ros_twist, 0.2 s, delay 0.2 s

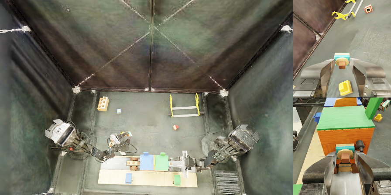R -125 -133 113, 1 97 -25, 100 -1 2, 31. L 48 136 100, 70 -60 -39, -70 -46 -55, 30. Camera -224 7 1240, 44 1 -90, 3 -100 0

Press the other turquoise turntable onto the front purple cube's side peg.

right_twist: {linear: {x: 0.000, y: 0.000, z: 0.000}, angular: {x: 0.00, y: 0.00, z: 0.00}}
right_gripper: {position: 0.000}
left_twist: {linear: {x: -0.143, y: -0.032, z: 0.011}, angular: {x: -0.40, y: 0.33, z: -0.42}}
left_gripper: {position: 0.000}
